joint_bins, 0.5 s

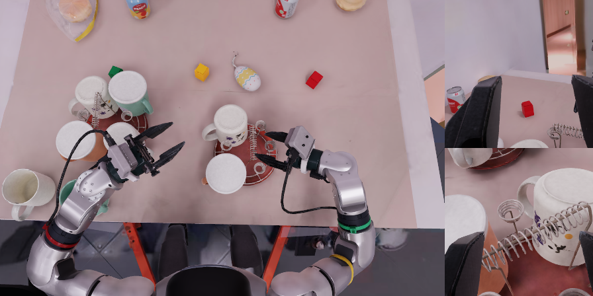R joints -37 -60 -1 -8 49 49 58, 319 -123 182, 40 84 -37, 88 -47 -10, 54. L joints -34 74 -8 -24 -81 9 -22, 305 69 317, 50 -85 17, -84 -52 -12, 39. Camera 137 -5 853, 26 -3 -97, -2 -100 2

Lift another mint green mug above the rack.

147 125 112 126 136 128 131 166 200 144 175 133 119 116 109 122
